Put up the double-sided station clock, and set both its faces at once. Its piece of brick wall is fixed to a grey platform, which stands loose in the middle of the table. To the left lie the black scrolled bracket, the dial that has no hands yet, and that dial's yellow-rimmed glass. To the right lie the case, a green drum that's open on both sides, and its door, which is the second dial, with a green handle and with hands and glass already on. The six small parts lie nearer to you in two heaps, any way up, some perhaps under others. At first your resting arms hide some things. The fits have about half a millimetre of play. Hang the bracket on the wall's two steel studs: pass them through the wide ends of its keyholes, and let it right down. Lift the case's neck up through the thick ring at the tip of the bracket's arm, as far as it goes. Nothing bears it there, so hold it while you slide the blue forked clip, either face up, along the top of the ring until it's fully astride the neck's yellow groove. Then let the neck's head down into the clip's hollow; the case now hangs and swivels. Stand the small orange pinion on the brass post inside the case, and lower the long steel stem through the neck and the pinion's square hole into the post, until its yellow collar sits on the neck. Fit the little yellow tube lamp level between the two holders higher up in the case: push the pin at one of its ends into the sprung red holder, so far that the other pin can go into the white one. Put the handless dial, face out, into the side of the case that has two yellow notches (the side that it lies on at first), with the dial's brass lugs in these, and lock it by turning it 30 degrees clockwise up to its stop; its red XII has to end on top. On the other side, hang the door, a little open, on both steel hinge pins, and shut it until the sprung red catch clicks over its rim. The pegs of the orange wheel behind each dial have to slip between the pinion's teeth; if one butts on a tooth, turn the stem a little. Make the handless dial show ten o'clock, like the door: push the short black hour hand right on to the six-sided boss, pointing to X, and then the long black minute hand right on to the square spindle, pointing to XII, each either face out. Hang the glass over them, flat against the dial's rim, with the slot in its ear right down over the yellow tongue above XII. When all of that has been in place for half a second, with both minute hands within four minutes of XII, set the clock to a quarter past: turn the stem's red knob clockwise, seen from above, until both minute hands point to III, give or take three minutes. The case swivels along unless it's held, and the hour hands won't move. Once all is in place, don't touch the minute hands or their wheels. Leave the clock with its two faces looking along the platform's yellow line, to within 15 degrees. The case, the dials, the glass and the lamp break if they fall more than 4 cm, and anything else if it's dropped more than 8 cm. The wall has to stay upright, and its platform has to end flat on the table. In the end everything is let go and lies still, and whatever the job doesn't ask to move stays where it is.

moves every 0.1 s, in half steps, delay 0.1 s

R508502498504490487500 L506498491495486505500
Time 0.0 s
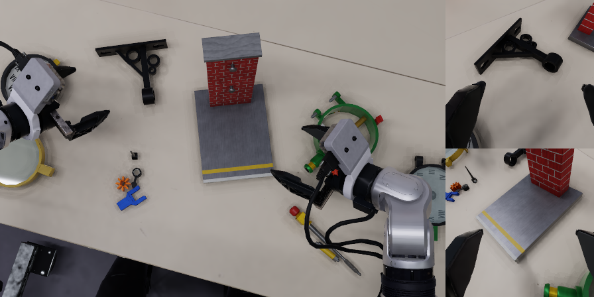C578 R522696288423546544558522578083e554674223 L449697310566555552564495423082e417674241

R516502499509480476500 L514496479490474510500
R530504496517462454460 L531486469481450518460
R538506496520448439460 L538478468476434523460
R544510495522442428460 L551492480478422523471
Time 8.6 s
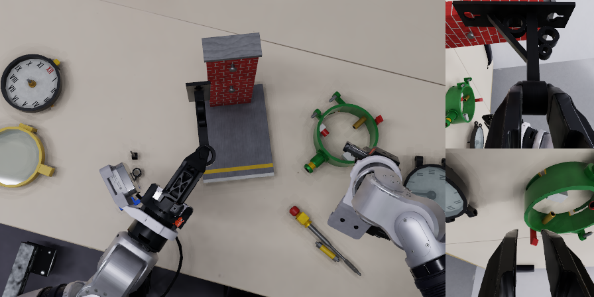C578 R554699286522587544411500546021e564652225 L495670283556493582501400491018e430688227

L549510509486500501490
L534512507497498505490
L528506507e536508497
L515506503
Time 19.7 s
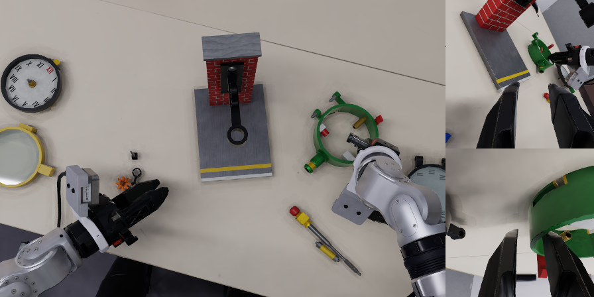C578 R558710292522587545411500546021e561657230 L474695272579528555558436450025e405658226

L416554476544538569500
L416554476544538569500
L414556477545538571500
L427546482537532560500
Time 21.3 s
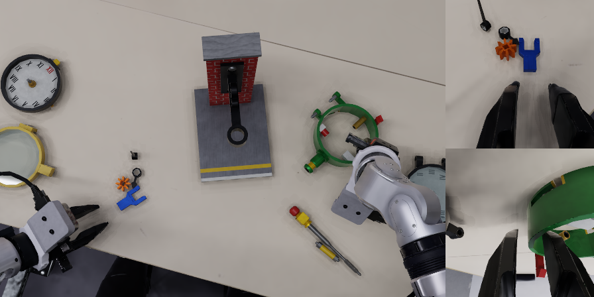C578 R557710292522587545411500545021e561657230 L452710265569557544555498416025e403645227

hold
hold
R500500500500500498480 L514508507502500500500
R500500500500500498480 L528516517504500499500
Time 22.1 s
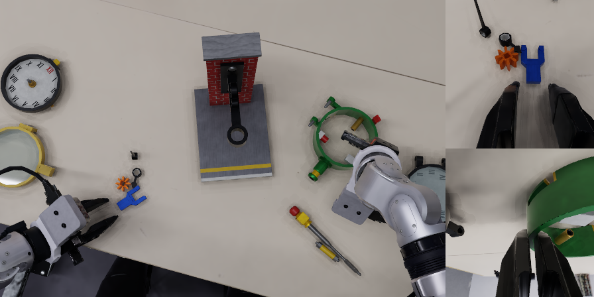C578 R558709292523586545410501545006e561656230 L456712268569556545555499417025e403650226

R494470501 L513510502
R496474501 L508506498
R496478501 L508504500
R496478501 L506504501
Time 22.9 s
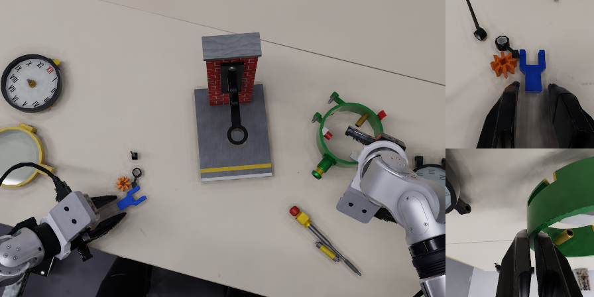C578 R558703292523587544410501544006e562653230 L459714269569556545555499417025e403654226

R498496502 L506504501
R498496502
R498496502 L504500499
L504500499
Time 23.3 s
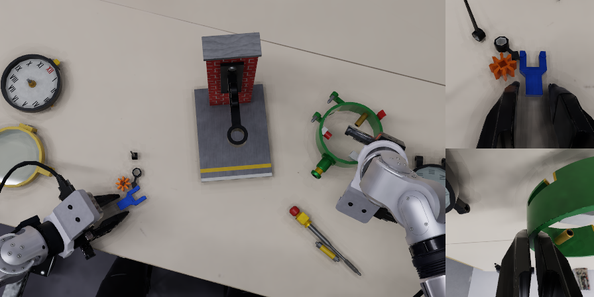C578 R558703292523587544410501544006e562653230 L459715270569557545555499417025e404655226

L504500499
hold
hold
hold
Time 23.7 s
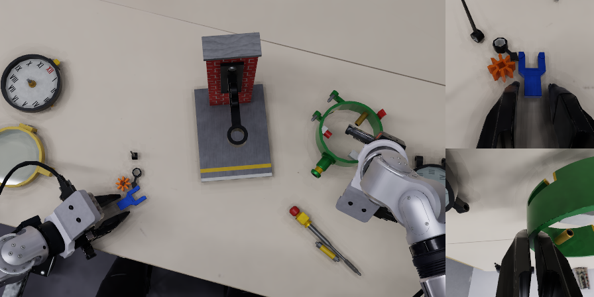C578 R557702292522587544410500545006e562653230 L460715270569556545555499416025e404655226

R486500493495506515495 L502500500502500498475
R471500486487512529495 L500500500502500498475
R445500472474522554495 L500492498502500500487
R427500464464528573495 L496484493500500500487
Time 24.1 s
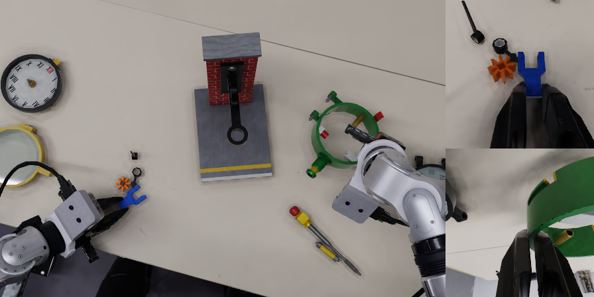C578 R555702290516591539413494549006e562653230 L460715270570556545555499416013e404655226

R412500459460530586495 L498462492500500500487
R410498459459532588495 L500442500
R409494461459534588495 L505452505
R410496459457534588495 L509472506501498494490
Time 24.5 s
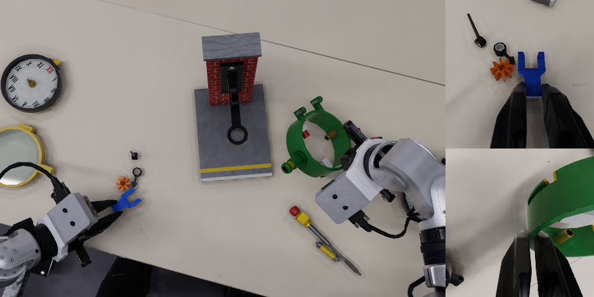C578 R540702283472595515437470571006e561655231 L459708268569557544554501416013e403648228

R412494459457534588495 L505490505
R412490461459534588495 L501496504
R413486462459536588495 L501496504
R415486464459536588495
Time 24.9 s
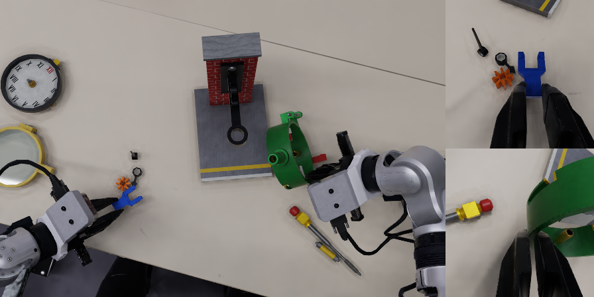C578 R528702276435576505467467588006e560661230 L459707269570556545554500416013e403646228

R421492481470526565496
R427500501482516544496
R447506511494506520496
R462514506496502509496
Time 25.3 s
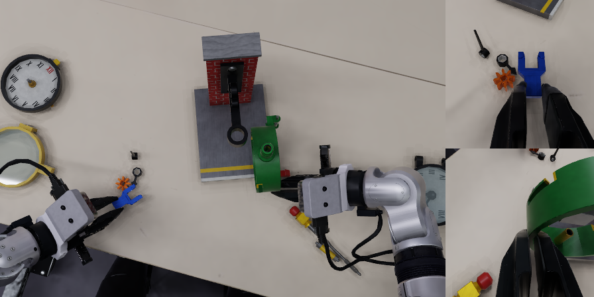C578 R515701274413550506492474596006e558667227 L459707269570556545555500416013e403646228

R482512502
R487508498
R493506495
R493504495
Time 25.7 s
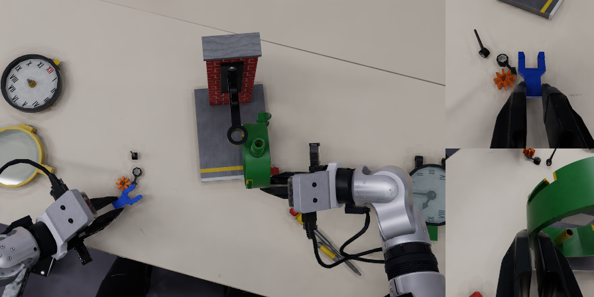C578 R512703275413548507494475597006e556669228 L459707269570556545555500416013e403646228

R493504495
R495504495
R497502496
hold
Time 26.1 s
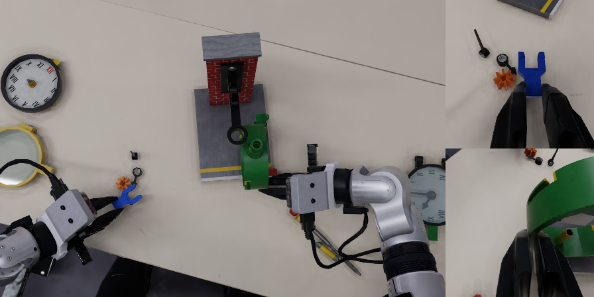C578 R512703275412548506493475597006e556669228 L459707269570556545555499416013e403646228

hold
R490504502 L514482507498506502490
R483506506 L527464515499512504490
R479506506 L541446520499518504490
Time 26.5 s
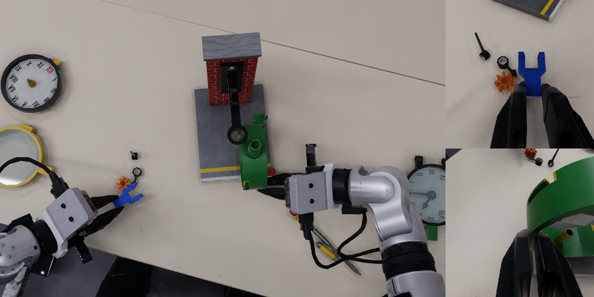C578 R510704275412547505493475597006e556669228 L461704271571556543552500415013e403645230

R483502507 L547440521497520505490
R485500507 L547438523497522505490
R489500506 L534456516497516505490
R489500508 L529458514495516507490
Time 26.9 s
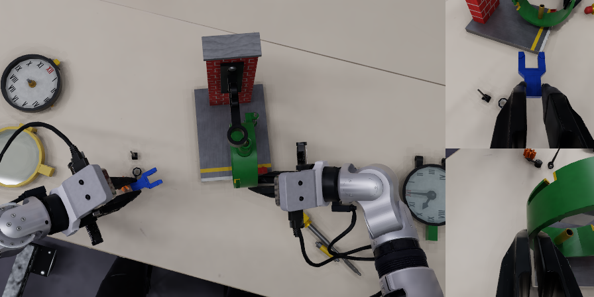C578 R508704276412548506493476597006e555670229 L469694275574557535543501410013e405642234

R487498509 L535452520495516507490
R486498509 L542438526497520507490
R489498508 L527462515495514507490
R493498506 L522464518494512509490
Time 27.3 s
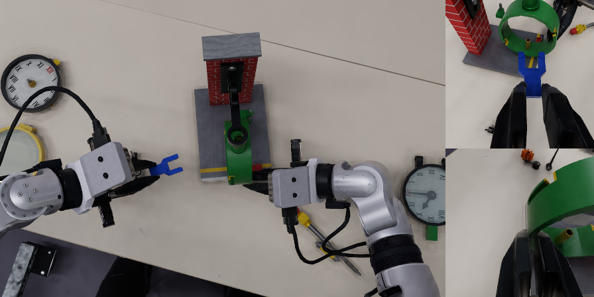C578 R506704277412548506493476597006e554670230 L476684278577558526532501405013e406645239

L527458521496514509490
L531450524496516509490
L520466520494510511490
L518478519494506509490
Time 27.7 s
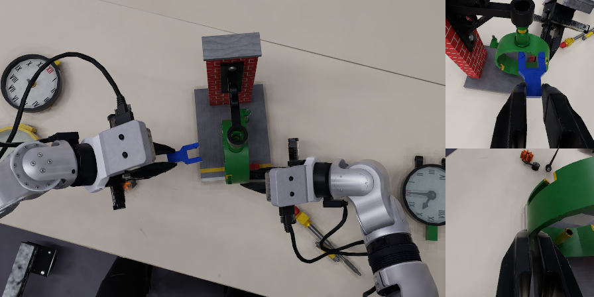C578 R505704277412548506493476597006e553670231 L483675281578560517521501402013e411648248

L518484517497504505490
L518484517499504504490
L514484520
L514484518503502504490
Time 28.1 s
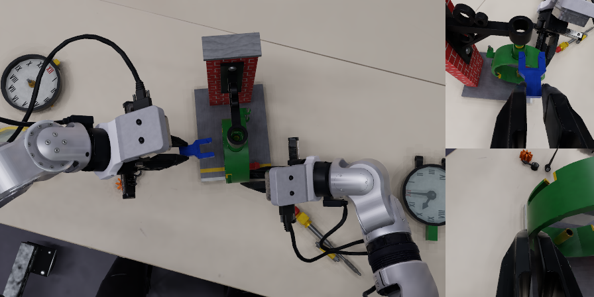C578 R505704277412548506493475597006e553670231 L487673282577563511516499401013e416648254

L509486516
L507488513
L509492513
L513494512
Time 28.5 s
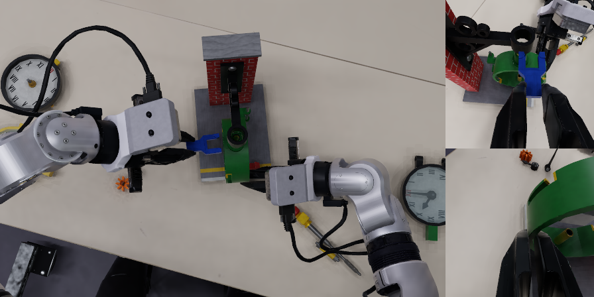C578 R505704278412548506493475597006e553670231 L489672283577564509514498401013e418648257

L515492513
L507492513
L502490512
L500490510
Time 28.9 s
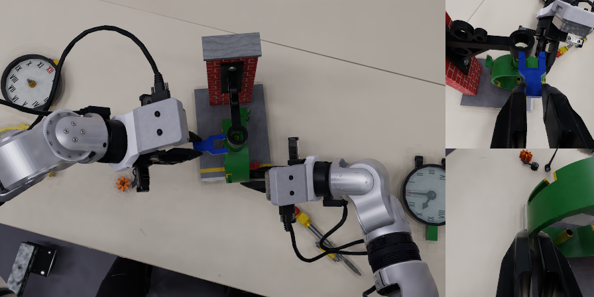C578 R505704278412548506493475597006e553670231 L491672284577564509514497401013e420648259

L500488510
L500488510
L500488510
L500492508
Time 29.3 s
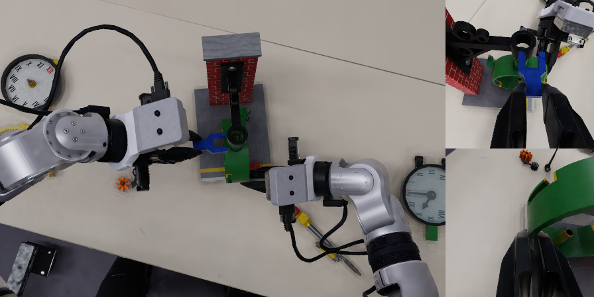C578 R505704278412548506493475597006e553670231 L491672284576564510515498401013e420648259

L501494506
L500496502
L500496502
hold
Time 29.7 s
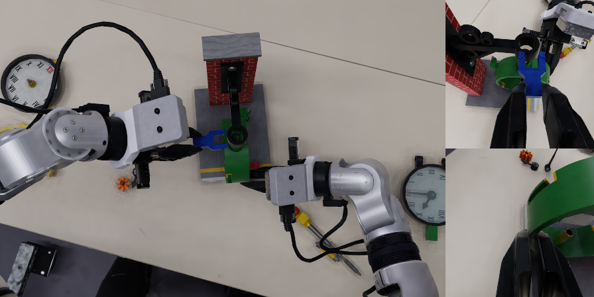C578 R505704278412548506493475597006e553670231 L491671285576564511515499401013e420648259

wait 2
R500496500
R500492500
R500488500
R502484500
R502488500
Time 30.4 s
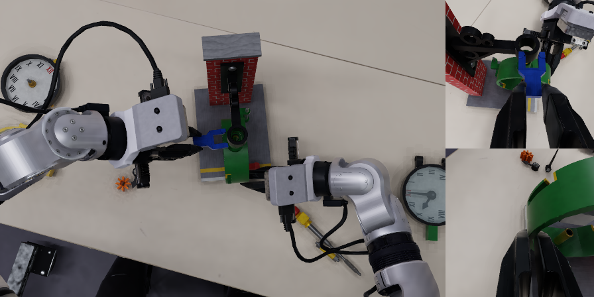C578 R505703277413549505492476597006e554670231 L491671285576563511515500401013e420648259

R500490502
R500492502
R500494502
R500494502
R501494504
R500496502
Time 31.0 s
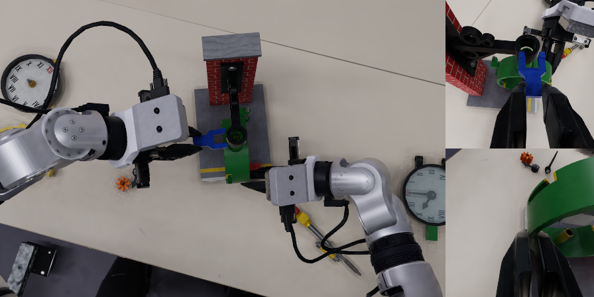C578 R505702277413548505492476597006e554669231 L491671285576563512515500401013e420648259

hold
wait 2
R500492500 L503496504
R500484502502500502496 L506492507
R498478500 L506494507
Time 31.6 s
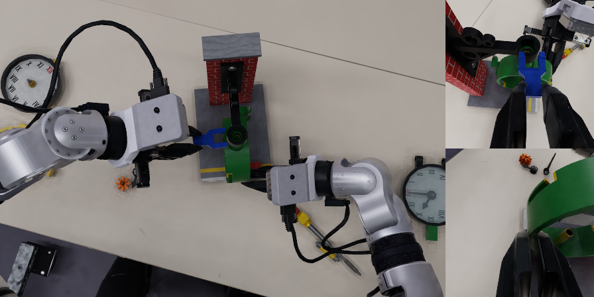C578 R505701277412548506493475597006e555669230 L491670286577563513516501401013e420647259

R498478500
R498480500 L500506500
R498482500 L500504498
R498486500 L502504498
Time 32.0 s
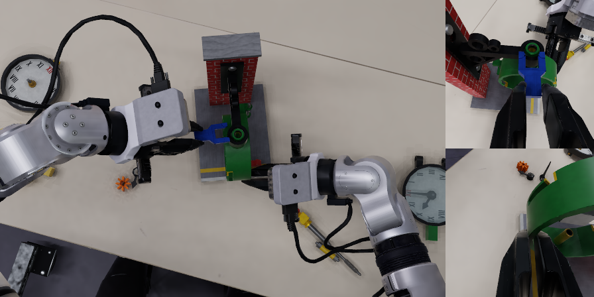C578 R505698277412547506493475596006e556667230 L492669286577563512516500401013e421647260

R498486500
R498484500
R500486500
R498492502
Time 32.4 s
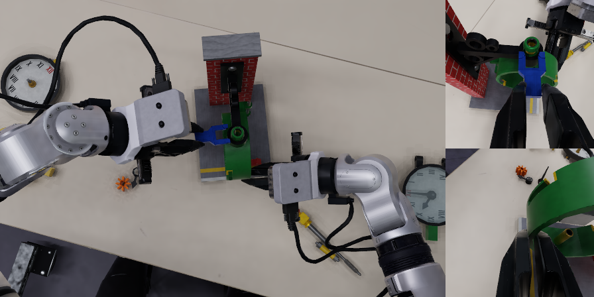C578 R505695277412547506493475597006e557666230 L492670286576563512515500401013e421647260

R498494502
R498494502
R498494502
R498496502
R498496502
R498496502
R498496502
R498496502
R498496502
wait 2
L504502499502498498490
L508504500
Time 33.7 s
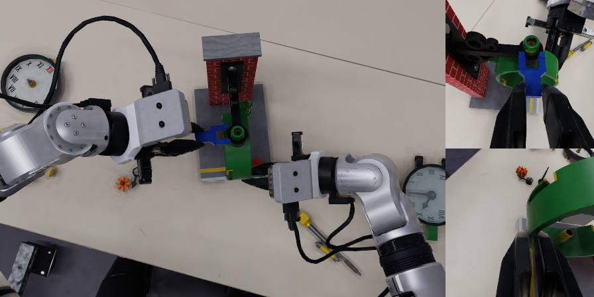C578 R505695277412548505493475597006e557666230 L492670286576563512516500401013e421647260

L508504498
L505500497
L502502498
L502506498
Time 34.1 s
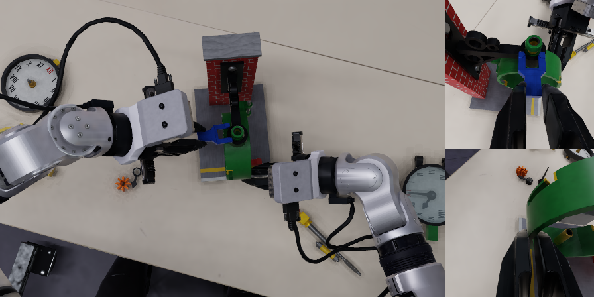C578 R505695277412548505493475597006e557666230 L492671286576563513517500401013e421648260

L506504499
L508502500
L510502500
L510502500
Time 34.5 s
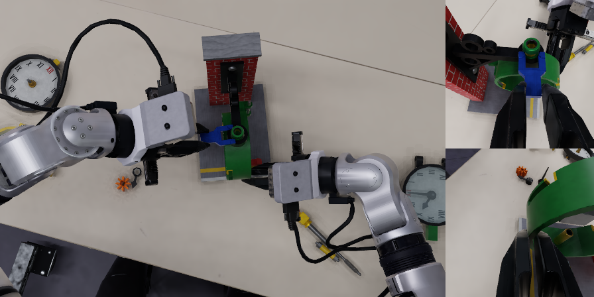C578 R505695277412548505493475597006e557666230 L494671286577562513516500401013e422649260

L508502500
L504502501
hold
hold
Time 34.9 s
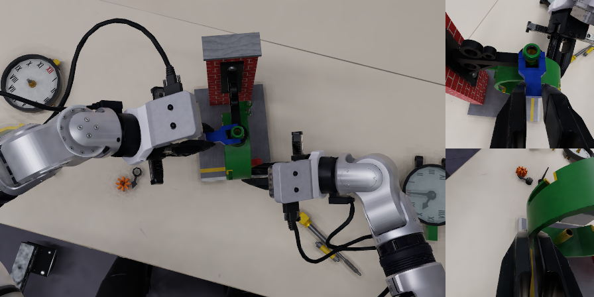C578 R505695277412548505493475597006e557666230 L495671286577562513516501401013e423649261

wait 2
L506500499
L513500502
L516500501
L515500501
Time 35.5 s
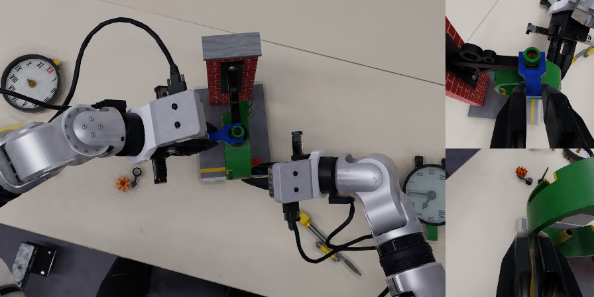C578 R505695277412548506493475597006e557666230 L496671287577562513516501401013e424649262

L508500500
L506500499
L504502499
L504502499
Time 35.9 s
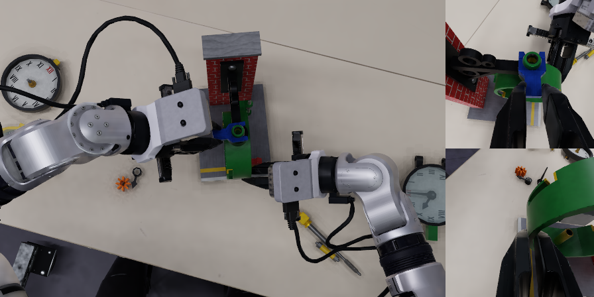C578 R505695278412548506493475597006e557666230 L497671287577563513517501401013e426649263

L504500499
L504502497
L504502497
L504502497
L504502499
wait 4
R500504498
R500508498
R500512498
R500514498
R499514496500500500514 L502500498500502500514
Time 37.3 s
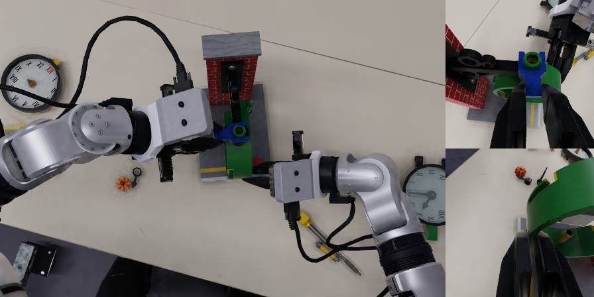C578 R505695278412547506493474596006e557666230 L498671287577563513516500401013e426649263

R499514496500500498511 L502500498500500500513
R502512498497502496507 L500498500500500498511
R509520492493502493500 L498496502
R509520492493502493500 L498496502
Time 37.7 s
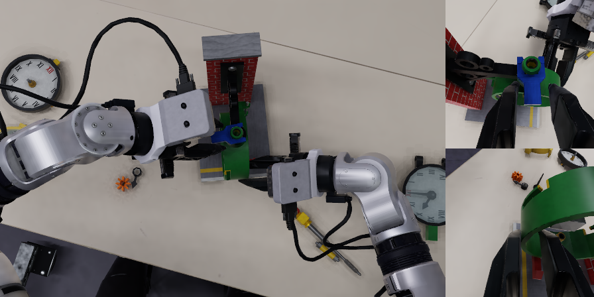C578 R504694278411544507493471595016e556667230 L498672287577563512516500401025e426649263

R511520494493502493500 L498496502
R511520492493502493500
R514514491493500495500 L490492500
R519506492495500497500 L483486497
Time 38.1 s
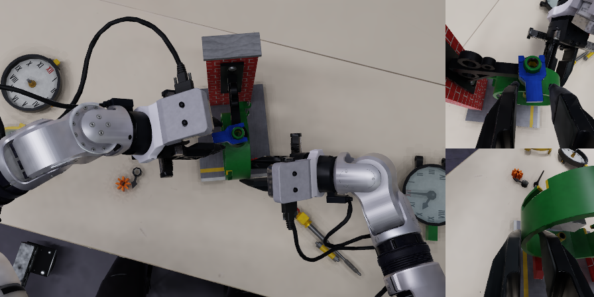C578 R505695278412546508494473596016e557666230 L498671287577562513517500401025e424649262

R531494492495502497500 L462486491502498500500
R543484491496504499500 L450488484
R546494485483528487500 L430528477501494496506
R540506478471550477500 L425566470502492491506
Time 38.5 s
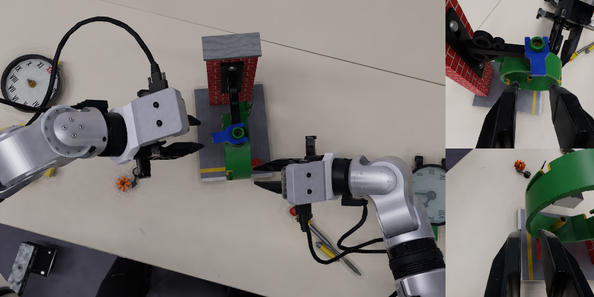C578 R511694277414549509496475597016e559664227 L489671287576563516520500402026e419648257

R535516472461564467511 L420588467505490487500
R527520472457566468511 L427578472513492483500
R529526472452564467506 L430572475517492482500
R534532469450564465500 L429570480517492482500
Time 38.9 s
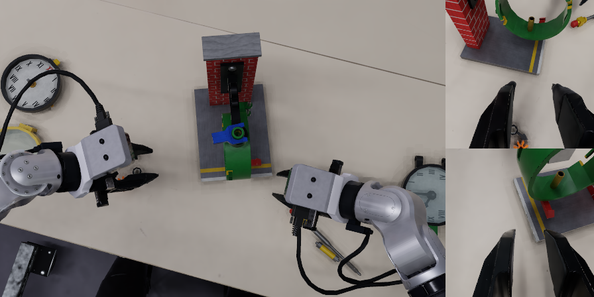C578 R518697273435571527533494594026e565655221 L471691279577559522530496405031e406650238

R536536468445558460500 L423574485515490485500e486526442
R542540463440554455500 L417582484513490485500e493552444
R545544458436544448500 L428572486510490490500
R549548447433536440500 L438560488509494494500
